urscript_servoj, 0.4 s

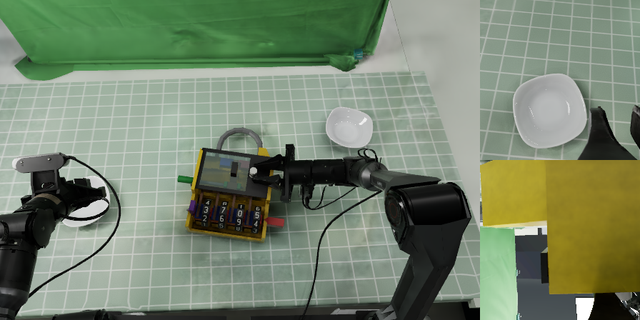R joints 6 118 -54 93 66 36, 338 -49 88, 13 93 -33, -99 14 2, 31. L joints 7 55 -41 0 41 0, 264 326 197, 64 8 -77, 12 -99 0, 26. Camera -1 -1 860, 44 0 -90, 0 -100 0
servoj([0.1045, 2.0511, -0.9431, 1.6187, 1.1451, 0.6261]) # right
rq_move(177) # right
servoj([0.1215, 0.9533, -0.7239, -0.0078, 0.7228, 0.0049]) # left
rq_move(188) # left

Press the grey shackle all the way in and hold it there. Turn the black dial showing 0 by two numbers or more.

servoj([0.0349, 1.9977, -0.9246, 1.5355, 1.1686, 0.6634]) # right
rq_move(185) # left
